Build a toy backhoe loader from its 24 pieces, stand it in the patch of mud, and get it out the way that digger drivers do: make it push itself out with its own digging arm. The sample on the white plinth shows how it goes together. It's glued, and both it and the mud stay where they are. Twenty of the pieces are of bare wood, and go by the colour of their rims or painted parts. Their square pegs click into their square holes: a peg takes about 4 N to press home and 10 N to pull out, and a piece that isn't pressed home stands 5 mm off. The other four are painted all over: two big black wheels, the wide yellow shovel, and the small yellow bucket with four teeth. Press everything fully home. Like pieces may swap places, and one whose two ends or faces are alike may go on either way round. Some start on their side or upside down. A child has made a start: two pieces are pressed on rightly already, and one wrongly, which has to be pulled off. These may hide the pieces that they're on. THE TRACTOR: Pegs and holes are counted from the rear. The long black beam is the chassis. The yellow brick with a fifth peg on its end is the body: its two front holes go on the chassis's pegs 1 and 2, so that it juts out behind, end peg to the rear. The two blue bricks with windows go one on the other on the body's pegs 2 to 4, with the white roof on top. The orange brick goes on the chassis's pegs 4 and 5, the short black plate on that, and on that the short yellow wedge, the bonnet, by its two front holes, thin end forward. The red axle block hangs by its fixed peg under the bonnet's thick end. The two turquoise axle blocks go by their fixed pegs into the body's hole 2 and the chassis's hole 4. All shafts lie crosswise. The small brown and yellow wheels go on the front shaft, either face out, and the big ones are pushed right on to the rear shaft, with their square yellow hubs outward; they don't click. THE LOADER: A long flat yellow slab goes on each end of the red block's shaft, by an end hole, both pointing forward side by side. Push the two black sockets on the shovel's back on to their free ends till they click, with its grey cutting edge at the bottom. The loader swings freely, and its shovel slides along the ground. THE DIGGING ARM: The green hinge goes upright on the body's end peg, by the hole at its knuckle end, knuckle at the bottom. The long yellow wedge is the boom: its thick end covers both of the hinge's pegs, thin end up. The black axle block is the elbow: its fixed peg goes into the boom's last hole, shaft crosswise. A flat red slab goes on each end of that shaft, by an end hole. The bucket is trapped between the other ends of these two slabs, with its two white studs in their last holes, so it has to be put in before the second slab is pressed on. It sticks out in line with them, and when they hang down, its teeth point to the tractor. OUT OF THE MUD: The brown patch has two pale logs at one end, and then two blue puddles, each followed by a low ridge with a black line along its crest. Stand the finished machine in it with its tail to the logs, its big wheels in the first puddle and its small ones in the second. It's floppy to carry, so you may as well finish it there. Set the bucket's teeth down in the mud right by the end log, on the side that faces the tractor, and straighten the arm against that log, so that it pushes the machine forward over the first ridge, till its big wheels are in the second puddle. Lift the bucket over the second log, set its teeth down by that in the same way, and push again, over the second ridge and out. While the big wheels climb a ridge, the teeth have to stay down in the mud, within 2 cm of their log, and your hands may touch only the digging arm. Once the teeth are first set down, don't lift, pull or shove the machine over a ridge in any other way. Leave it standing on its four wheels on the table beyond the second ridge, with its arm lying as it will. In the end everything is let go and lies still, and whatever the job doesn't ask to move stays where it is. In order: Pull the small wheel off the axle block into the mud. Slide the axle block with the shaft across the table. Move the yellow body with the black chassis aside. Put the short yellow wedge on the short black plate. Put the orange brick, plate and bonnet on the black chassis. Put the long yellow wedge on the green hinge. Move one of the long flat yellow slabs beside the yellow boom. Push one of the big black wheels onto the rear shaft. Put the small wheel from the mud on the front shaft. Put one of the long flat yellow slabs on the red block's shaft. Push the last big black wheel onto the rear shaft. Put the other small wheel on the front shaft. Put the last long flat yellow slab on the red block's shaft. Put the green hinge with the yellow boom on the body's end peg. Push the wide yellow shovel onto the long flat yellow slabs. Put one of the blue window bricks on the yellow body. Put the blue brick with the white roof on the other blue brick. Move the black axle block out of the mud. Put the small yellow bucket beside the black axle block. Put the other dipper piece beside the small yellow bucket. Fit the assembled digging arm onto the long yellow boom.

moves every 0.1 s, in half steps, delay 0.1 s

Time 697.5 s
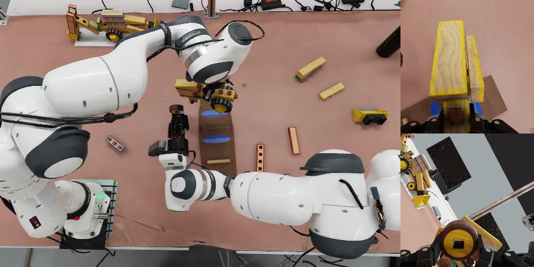C572 R474706341497495600551414497052e569635253 L501710355476597504532504595033e419613289

R570558471488490532490 L516516486492452496490
R578556469486488534490 L516514486492458496490
R574546469486486532490 L514512488492466496490
R572538471486486532490 L514510488492472496490
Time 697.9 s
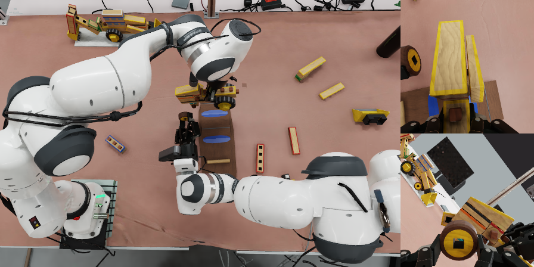C572 R481716338495498600562422502052e570634251 L502711355476597499511503599033e421615290

R564532473488486530490 L512508488492476496490
R556528475490486526490 L512508488492480496490
R540514480492488518490 L512508488492484496490
R532512484494488516490 L512508488492488496490
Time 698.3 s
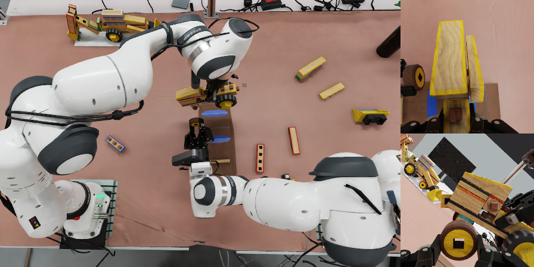C572 R492724335491503600574433509052e572630250 L502712354476597496498503600033e421616291

R526508488494488516490 L510506488492488496490
R524508488494488514490 L510506488492490496490
R522506490494488512490 L510506488492490496490
R516500496496490510490 L510506490492492496490
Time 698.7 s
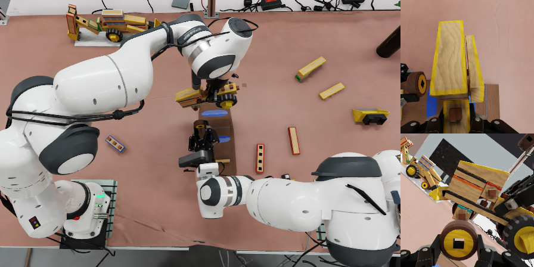C572 R495728334489504599578438511052e573629250 L502712354477597495494503600033e422616291

R510496500496492508490 L510506490492492496490e512506494
R506494506496492506490 L510506490492492496490e514506492
R502492510496492504490 L510506490494494498490
R500490514498492502490 L508506492
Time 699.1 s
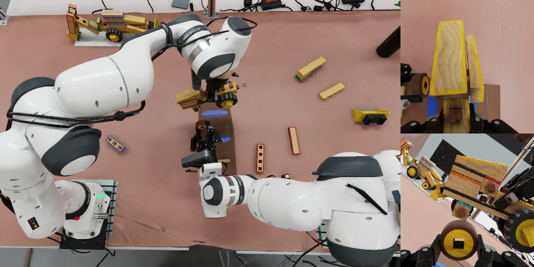C572 R497729334487505599580442513052e574628250 L503713354478597493490505599033e422617290

R502490512498494502490 L506504496
R502490506498494502490
R502492502496494502490
R500492500496492502490
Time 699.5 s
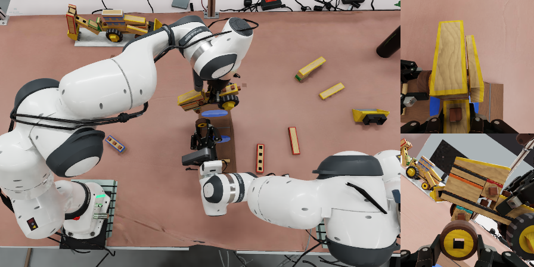C572 R497729336487504599580442513052e574628251 L504713353478597492489506599033e424618290

R500492500496492502490
R502490500498494502490
R504492500
R504494498
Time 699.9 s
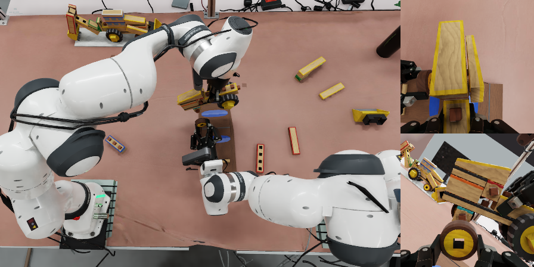C572 R496729336485505599580442515052e574628251 L504713353478597492489506599033e424618290

R502496496
R500500496
hold
hold
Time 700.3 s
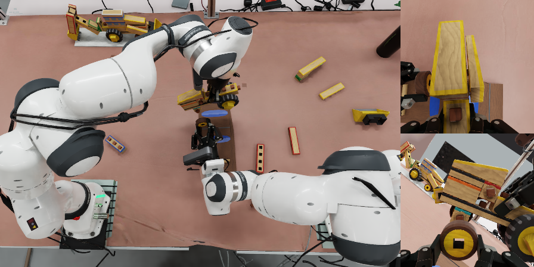C572 R497728336484506599580443516052e575626252 L504713353478597492490506599033e424618290

hold
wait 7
R494500506
R492496510
R486490518
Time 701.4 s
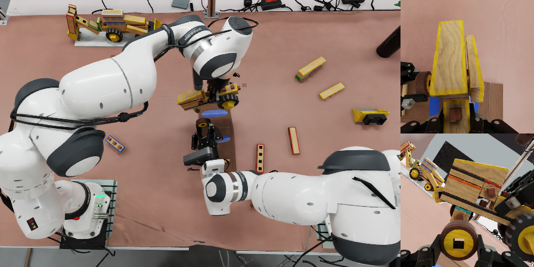C572 R497728336484506599580442516052e575626252 L504713353478597492490506599033e424618290

R480486524
R478486524502500498490
R480488522
R482492520
